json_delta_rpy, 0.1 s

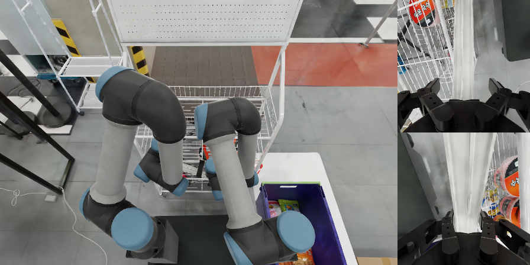R 358 -24 617, 18 -3 -98, 96 -22 19, 38. L 384 226 773, 20 7 -98, -96 22 -18, 85. Camera -112 37 1817, 54 2 -84, 1 -100 -1

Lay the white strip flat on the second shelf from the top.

{"right": {"grip": 0.00}, "left": {"position": {"x": 0.1, "y": -3.8, "z": -3.2}, "rotation": {"roll": 1.9, "pitch": -0.5, "yaw": 0.4}, "grip": 0.88}}
